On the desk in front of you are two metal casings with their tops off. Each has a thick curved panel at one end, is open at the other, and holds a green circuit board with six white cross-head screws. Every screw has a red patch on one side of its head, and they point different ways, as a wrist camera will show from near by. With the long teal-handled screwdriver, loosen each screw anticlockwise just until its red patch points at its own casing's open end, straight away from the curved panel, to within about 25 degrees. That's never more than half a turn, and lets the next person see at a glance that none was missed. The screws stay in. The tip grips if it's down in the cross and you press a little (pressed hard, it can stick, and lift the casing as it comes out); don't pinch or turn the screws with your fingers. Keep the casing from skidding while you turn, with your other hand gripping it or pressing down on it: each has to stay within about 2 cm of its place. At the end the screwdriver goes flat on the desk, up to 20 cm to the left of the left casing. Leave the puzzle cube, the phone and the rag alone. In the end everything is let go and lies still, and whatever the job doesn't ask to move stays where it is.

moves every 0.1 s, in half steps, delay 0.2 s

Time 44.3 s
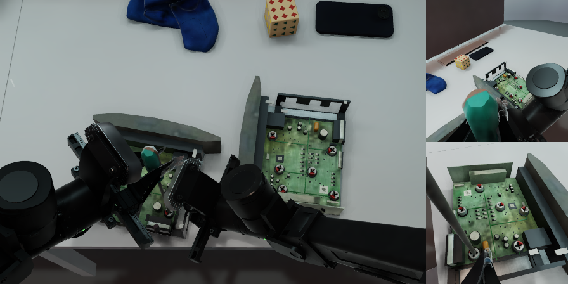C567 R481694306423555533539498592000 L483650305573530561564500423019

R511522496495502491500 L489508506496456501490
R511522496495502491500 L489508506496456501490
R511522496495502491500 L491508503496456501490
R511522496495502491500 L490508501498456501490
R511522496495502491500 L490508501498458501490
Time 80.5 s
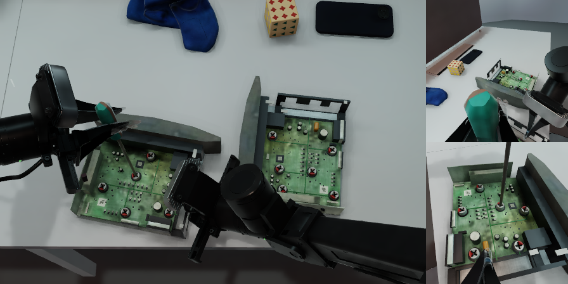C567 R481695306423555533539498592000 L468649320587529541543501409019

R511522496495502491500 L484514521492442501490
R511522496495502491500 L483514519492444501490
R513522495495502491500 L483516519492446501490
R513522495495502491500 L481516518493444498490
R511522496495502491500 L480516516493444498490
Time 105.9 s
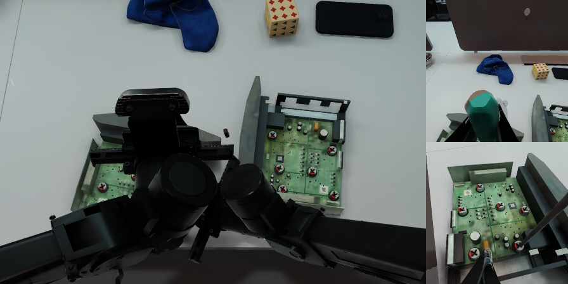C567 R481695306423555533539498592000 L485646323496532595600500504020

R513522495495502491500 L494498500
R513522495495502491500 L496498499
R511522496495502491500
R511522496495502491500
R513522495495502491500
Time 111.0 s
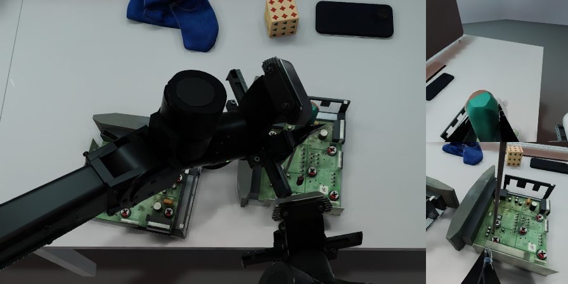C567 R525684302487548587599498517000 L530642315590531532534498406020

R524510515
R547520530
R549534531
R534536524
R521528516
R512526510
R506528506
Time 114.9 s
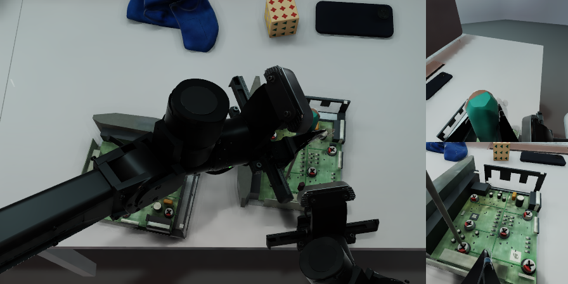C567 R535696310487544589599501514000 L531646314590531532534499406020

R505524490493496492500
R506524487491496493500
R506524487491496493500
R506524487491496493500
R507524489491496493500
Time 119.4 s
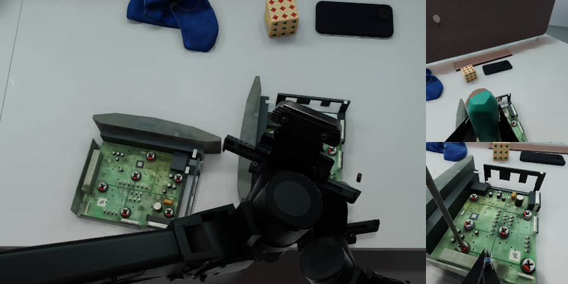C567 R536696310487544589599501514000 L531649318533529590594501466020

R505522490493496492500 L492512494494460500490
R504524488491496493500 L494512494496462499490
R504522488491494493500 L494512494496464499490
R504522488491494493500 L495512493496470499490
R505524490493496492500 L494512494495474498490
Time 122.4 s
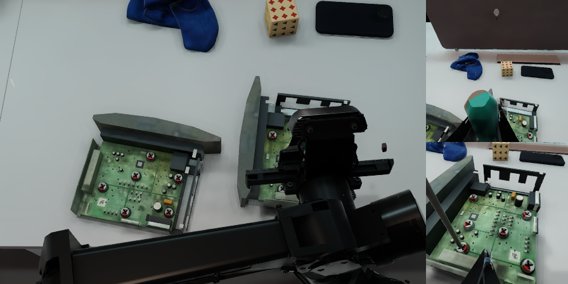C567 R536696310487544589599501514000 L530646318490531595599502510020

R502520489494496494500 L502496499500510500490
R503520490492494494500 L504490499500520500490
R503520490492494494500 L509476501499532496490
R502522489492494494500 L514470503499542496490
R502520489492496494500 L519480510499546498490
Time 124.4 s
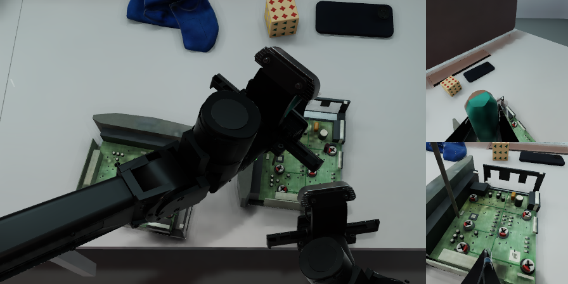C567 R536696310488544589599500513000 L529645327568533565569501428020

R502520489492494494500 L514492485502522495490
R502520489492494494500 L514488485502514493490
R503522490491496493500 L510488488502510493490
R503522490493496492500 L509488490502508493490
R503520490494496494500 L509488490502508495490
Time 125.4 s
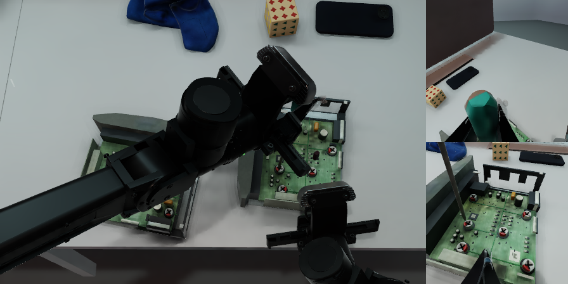C567 R536696310488544589599501513000 L530645325578531554557499418020

R503520490494496494500
R503520490492496494500 L502502499
R503520490492496494500 L501502502
R502522489491494493500 L501506502
R502522489492494494500 L501512502
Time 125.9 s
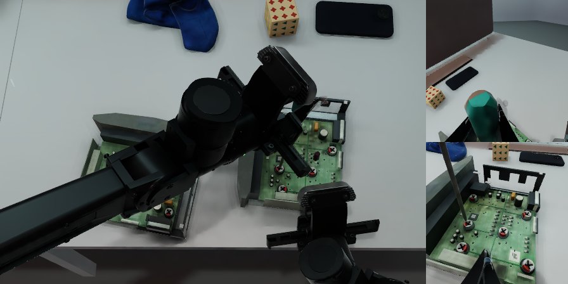C567 R536696310488544589599501513000 L530645325578531554557499418020

R503522490492496494500 L501518502
R503520490492496494500 L501522502
R503520490494496494500 L501526502
R502520489494496494500 L501532504
R503520490494496494500 L498524505501484502490
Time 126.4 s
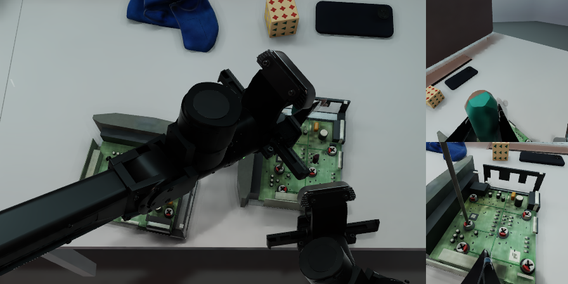C567 R536696310488544589599501513000 L530647324579530554557499418020

R503520490492494494500 L498514505499470503490
R503520490492494494500 L496516506497460503490
R502522489492494494500 L492516507497456503490
R502522489492496494500 L490516508494456502490
R503520490494496494500 L490516508494456502490
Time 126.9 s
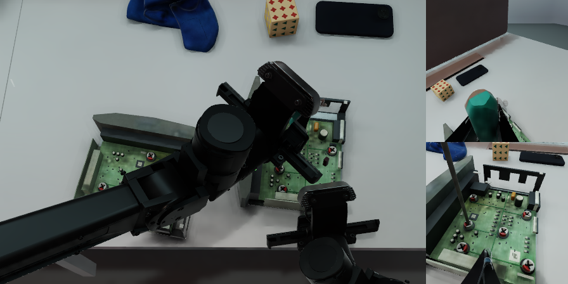C567 R536696310488544589599501514000 L531649325565529570573501432020

R503520490493496492500 L489516506494456502490
R503520490494496494500 L491516503495456504490
R503520490492494494500 L490516501494456502490
R503520490492494494500 L490516501494458502490
R502522489491494493500 L489516500496458501490
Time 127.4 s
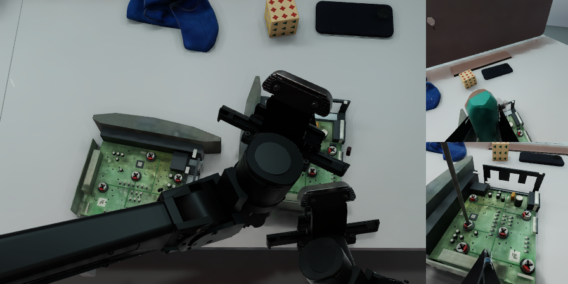C567 R536696310488544589599501513000 L530649326541529587590501457020

R502520489493496492500 L491516499496458501490
R502522489493496492500 L490516497496458501490
R502520489494496494500 L490516497496458501490
R503520490492494494500 L490516497496460501490
R503520490492494494500 L492516496496462501490
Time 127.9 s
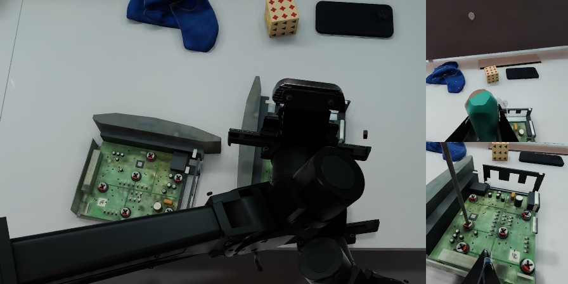C567 R536696310488544589599500513000 L529649327509529595599501490020

R502522489492494494500 L492516494496468501490
R502520489492496494500 L491516493497472499490
R502520489492496494500 L493516492497478499490
R503522490494496494500 L493516492497480499490
R503520490494494494500 L495506493497488499490
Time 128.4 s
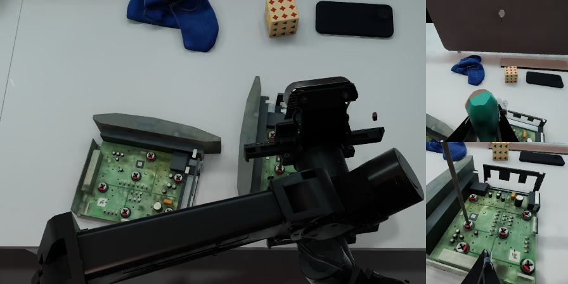C567 R536696310488544589599501513000 L528649328484529594599502517020

R502520489494494494500 L495496493
R502522489491494493500 L498488494
R502520489491496493500 L498484494
R502522489491496493500 L499492496
R502522489494494494500 L495500498500500511490
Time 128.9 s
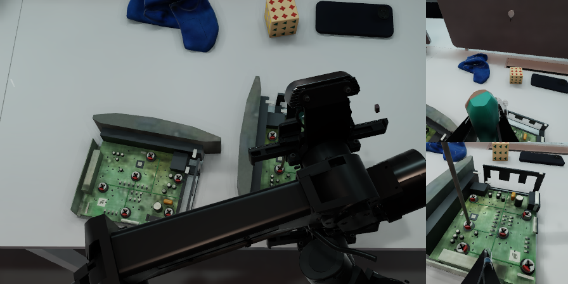C567 R536696310488544589599500513000 L529646327479532592597498523020

R502520489494494494500 L494504500501500510490
R502520489492494494500 L492502501501498510490
R502522489491494493500 L492496501503498508490
R503522490491496493500 L489496500503498509490
R503522490493496492500 L492500501503498508490
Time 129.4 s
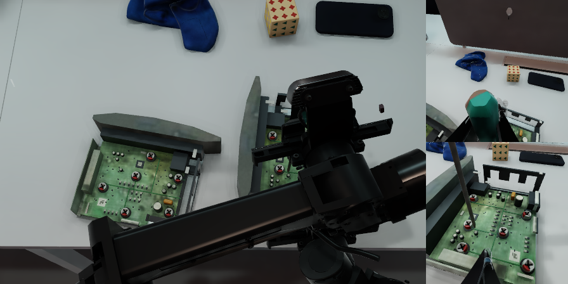C567 R536696310488544589599501513000 L529646327479533592597498523020

R503520490494494494500 L494494500504498505490
R502520489492494494500 L496496501
R502520489492494494500
R502522489491496493500
R503522490494496494500
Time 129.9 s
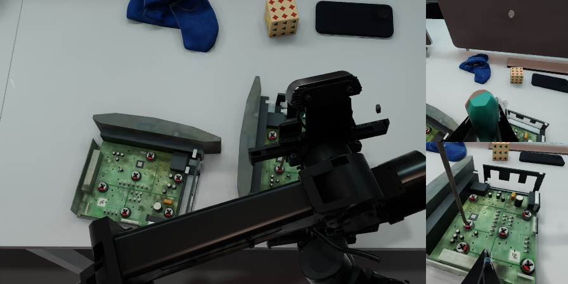C567 R536696310488544589599501513000 L528646327477531592597501523020

R503520490494496494500
R503520490492494494500
R503520490492494494500
R502522489491494493500
R502520489493496492500
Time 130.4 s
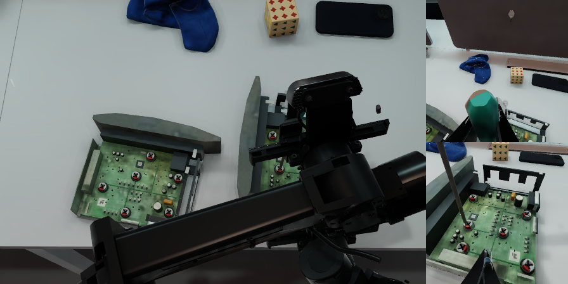C567 R536696310488544589599501513000 L528646327477531592597502524020

R502522489493496492500
R503520490494494494500
R503520490492494494500
R502520489492494494500
R502522489491496493500
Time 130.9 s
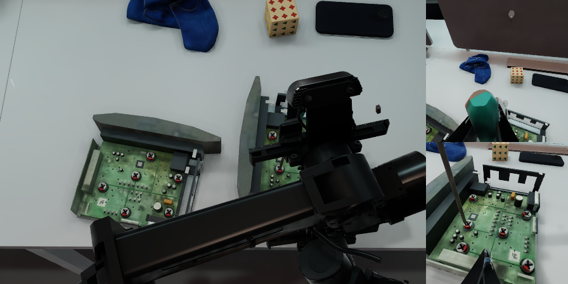C567 R536696310488544589599501513000 L528646327477530592597502524020

R503522490493496492500
R503520490494496494500
R503520490492494494500
R502520489492494494500
R502520489492494494500
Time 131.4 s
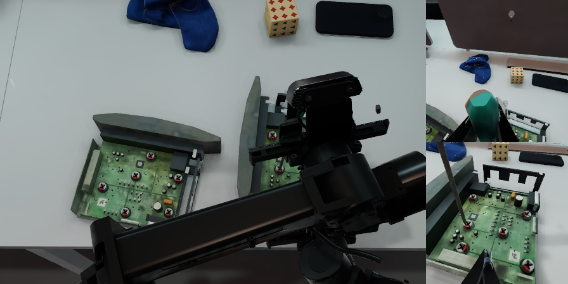C567 R536696310488544589599500513000 L528646327477530592597502524020

R502522489494496494500
R502522489494496494500
R503520490494496494500
R503520490492494494500
R503520490492494494500
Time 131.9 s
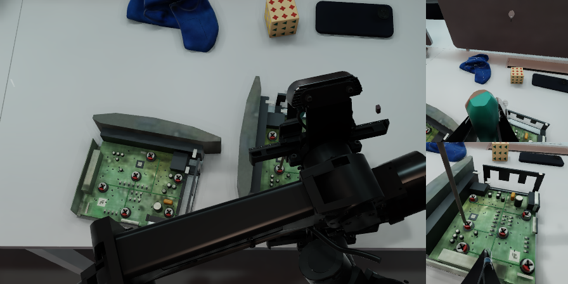C567 R536696310488544589599500513000 L528646327477530592597502524020

R502522489492494494500 L502498499500508500490
R502520489492496494500 L502498499500514500490
R503520490491496493500 L509492501499524496490
R503522490491494493500 L513488502498528494490
R502522489494494494500 L520482501497536492490
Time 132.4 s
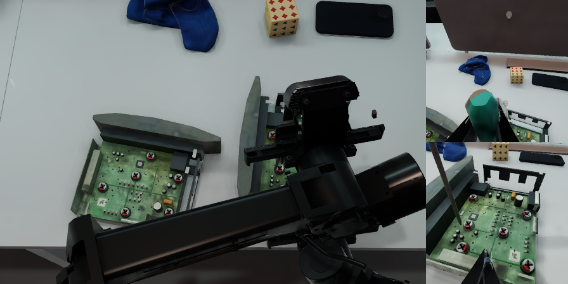C567 R536696310488544589599500513000 L527647327482529594598504517020

R502520489494494494500 L519482500498542494490
R503520490494496494500 L521482499501546496490
R503522490491496493500 L525484498502550495490
R503520490492496494500 L525486498502552495490
R502520489492494494500 L525484498502552493490
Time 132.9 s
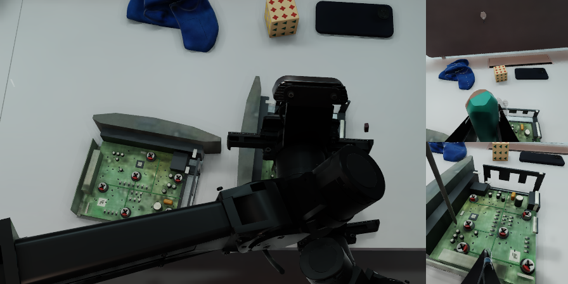C567 R536696310488544589599501513000 L527646326506531595600503492020

R502520489492494494500 L524484496502552493490
R502522489494494494500 L525484493502554493490
R503522490493496492500 L524484491502554493490
R503520490494496494500 L524482491502554493490
R503520490492496494500 L524482489504554492490
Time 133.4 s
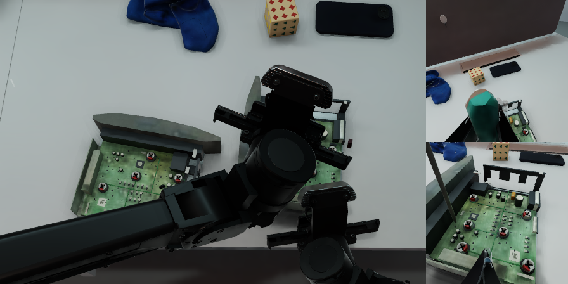C567 R536696310487544589599501513000 L528646326539532586591503458020

R503520490492494494500 L521482488504554492490
R502520489491494493500 L522482486504554492490
R502520489491494493500 L522480486504554492490
R503522490493496492500 L521482482504556492490
R503522490494496494500 L518482479504556492490
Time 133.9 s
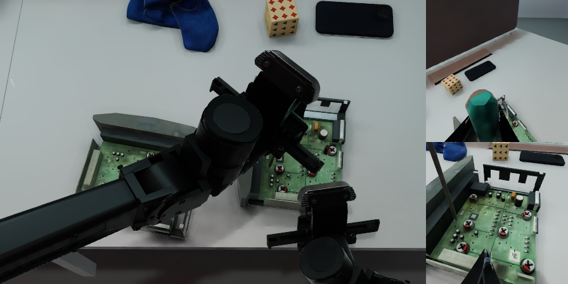C567 R536696310487544589599501514000 L529647327566534567571501430020

R503520490494496494500 L517482477504556492490
R502520489492494494500 L517482477504556492490
R503520490492494494500 L515486478502556493490
R502522489492494494500 L514490474502556493490
R502520489493496492500 L512488474502540493490
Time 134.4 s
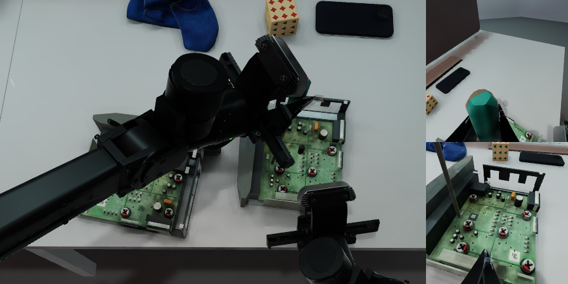C567 R536696310488544589599501513000 L529646326586533539542498409020

R503520490493496492500 L509486478504524494490
R503520490494496494500 L508484482504514494490
R502522489492494494500 L508482487504510492490
R502520489492494494500 L508482487504510492490
R502520489492494494500 L508482487504510492490
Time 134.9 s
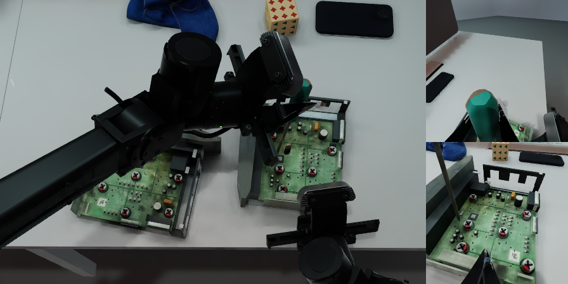C567 R536696310488544589599500513000 L529647325591533524526498404020

R503522490492496494500 L507486489502508495490
R503522490494496494500 L504490494503506497490
R503520490494496494500 L503494497
R503520490492494494500
R503520490492494494500
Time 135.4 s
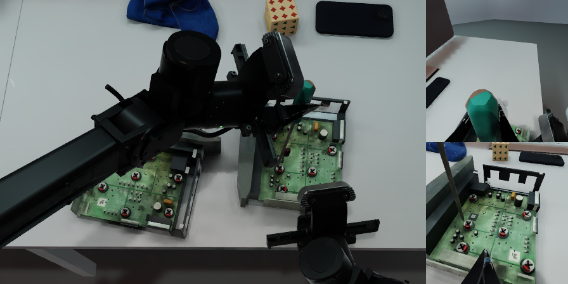C567 R536696310488544589599501513000 L530645323593530520522498402020

R502522489491494493500
R502520489493496492500
R502522489493496492500
R503520490494496494500
R503520490492494494500
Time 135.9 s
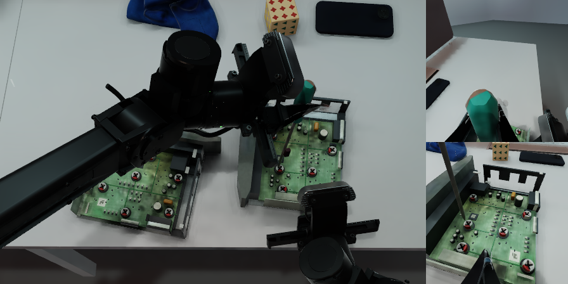C567 R536696310488544589599500513000 L530645323593530520522498402020

R503520490492494494500
R502520489492494494500
R502522489492496494500
R502522489494496494500
R503520490494496494500 L500500500499500498490
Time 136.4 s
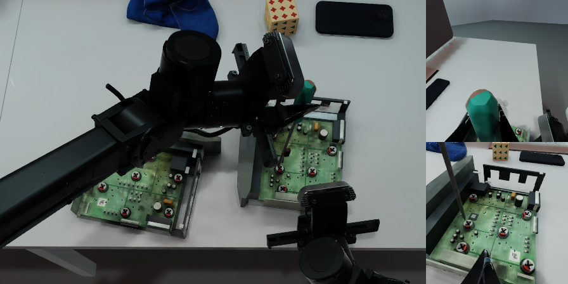C567 R536696310488544589599501514000 L530645323593530520522498402020

R503520490492494494500
R503520490492494494500 L500506500
R502522489491494493500 L498514501
R502520489493496492500 L498518501
R502520489493496492500 L500518500
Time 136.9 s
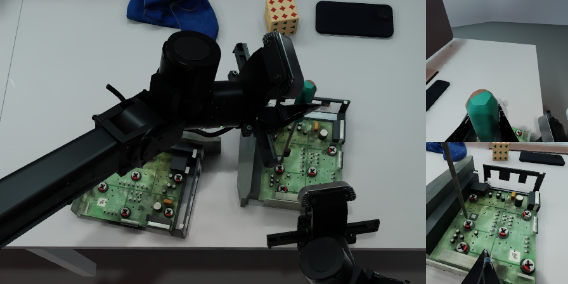C567 R536696310487544589599501513000 L530645323594529520521499402020

R503520490494496494500 L500522500
R503520490492494494500 L500526500
R503520490492494494500 L499522504498482501490
R502522489492494494500 L496514508498466501490
R502520489494496494500 L494514508497456503490
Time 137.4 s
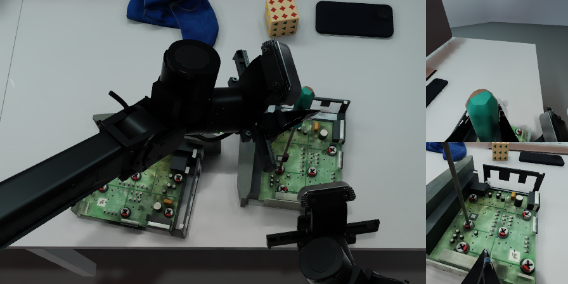C567 R536696310488544589599501513000 L531649323594528521522499402020

R502520489494496494500 L493514509495456504490
R503520490494496494500 L491516510495454504490
R503520490492494494500 L489516510495454504490
R503520490492494494500 L488516508495454504490
R502522489492494494500 L487516507495454504490
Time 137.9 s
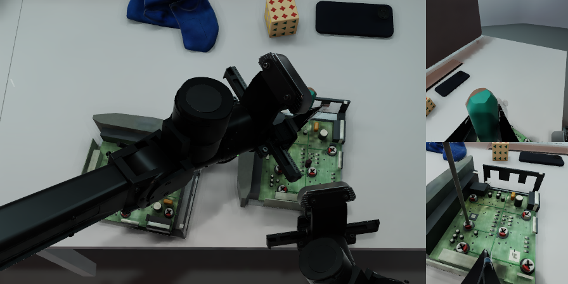C567 R536696310488544589599501513000 L531649324583527548550500414020

R503520490493496492500 L487516507495456504490
R503520490493496492500 L487516507494456502490
R503520490494496494500 L487516507492454503490
R503520490494496494500 L487516507492454503490
R503520490494496494500 L486516503494456502490
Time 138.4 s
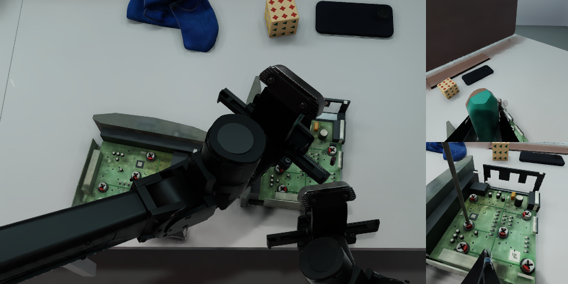C567 R536696310488544589599501513000 L531649325562528573576501435020

R503520490492494494500 L485516501494456502490
R503520490492494494500 L487516500494456502490
R502522489491494493500 L487516498494458502490
R502520489493496492500 L489516498494458502490
R502520489493496492500 L490516495494458502490
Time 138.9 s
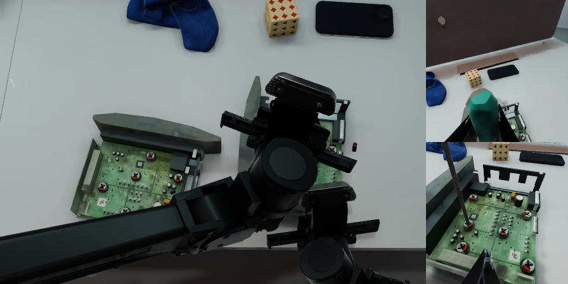C567 R536696310487544589599501513000 L530649327534528590594501465020

R503520490494494494500 L490516495494458502490
R503522490492494494500 L489516493496460501490
R502520489492494494500 L489516493496462501490
R502522489491494493500 L490514491496464501490
R503522490491496493500 L493504492496478501490
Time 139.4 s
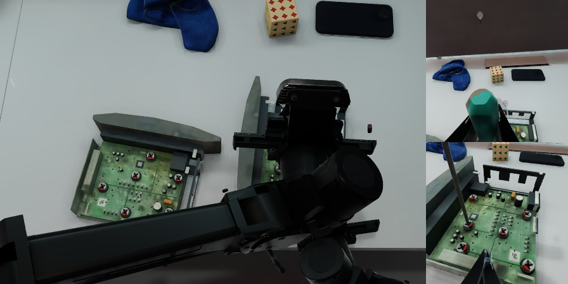C567 R536696310488544589599501513000 L529649328502529596600501498020

R503520490493496492500 L494494489498492501490
R503520490494496494500 L497486492
R503520490494496494500 L498480494
R503520490492496494500 L497488497
R503520490492494494500 L493496498
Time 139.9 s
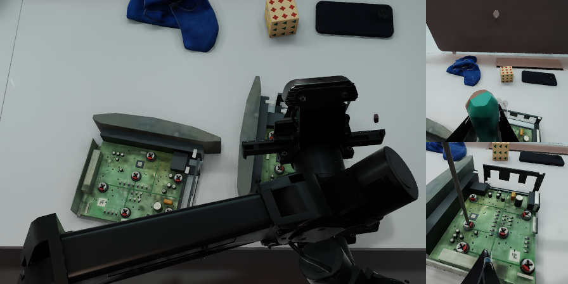C567 R536696310488544589599500513000 L529647327491530595600500509020

R503520490492494494500 L491500499502496506490
R502520489492494494500 L491500499
R502520489494496494500 L491500499
R503522490494496494500 L491498499
R503520490494496494500 L491496499
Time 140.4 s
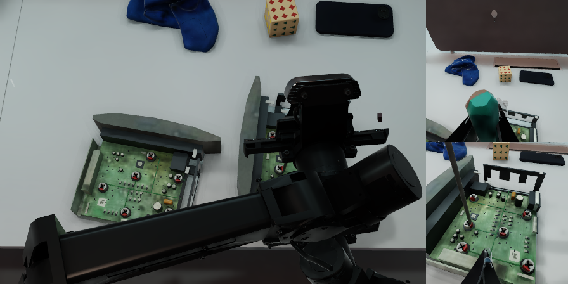C567 R536696310487544589599501514000 L530646327492531595600500509020

R503520490492494494500 L493496498
R503520490492494494500 L496498499
R502522489491494493500
R502520489493496492500
R502522489493496492500
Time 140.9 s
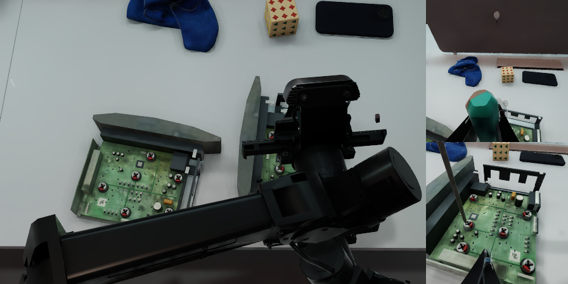C567 R536696310487544589599501514000 L529646327490530595599502510020

R503520490494496494500
R503520490492494494500
R503520490492494494500
R502522489492494494500
R502520489494496494500
